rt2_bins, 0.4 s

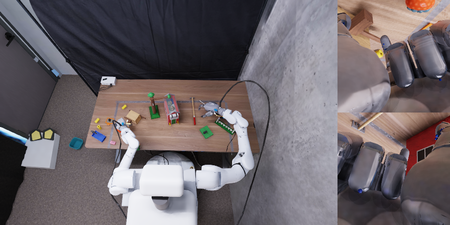R 551 -272 168, 0 36 -93, -96 -24 -10, 50, tips -62 -132 236, -59 -194 236, -28 -145 135, -6 -146 132, 13 -153 122. L 495 349 75, 15 -9 -98, 43 90 -2, 51, tips -75 138 219, -76 200 220, -37 152 123, -16 154 121, 3 162 113. Camera -103 -32 1455, 46 2 -89, 1 -100 -2

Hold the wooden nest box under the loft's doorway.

0 128 128 128 128 128 128 113 128 128 128 128 128 128 128 128 128 128 128 128 128 128 128 131 128 124 128 126 128 146 130 131 127 130 124 128 128 128 128 128 128 128 128 128 128
